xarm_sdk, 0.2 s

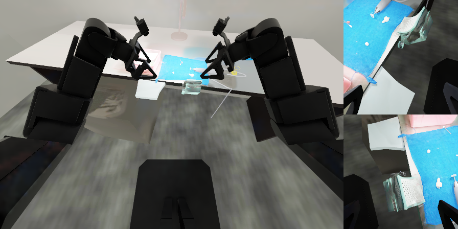R 572 -112 139, 25 66 -70, 94 -34 1, 99. L 572 109 138, 24 -67 -71, -94 -34 -1, 99. Base. Camera 219 25 376, 50 0 -86, 0 -100 0
right.set_servo_cartesian([571.9, -111.8, 139.2, 179.2, -45.2, 70.6])
right.set_gripper_position(843)
left.set_servo_cartesian([572.4, 108.7, 137.6, -179.5, -45.0, -70.8])
left.set_gripper_position(843)
base.move(0.0, 0.0, 0.0)

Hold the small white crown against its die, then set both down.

right.set_servo_cartesian([571.9, -111.7, 139.4, 179.1, -45.3, 70.6])
left.set_servo_cartesian([572.4, 108.8, 137.8, -179.5, -45.1, -70.9])
base.move(9.7, 0.0, 0.0)
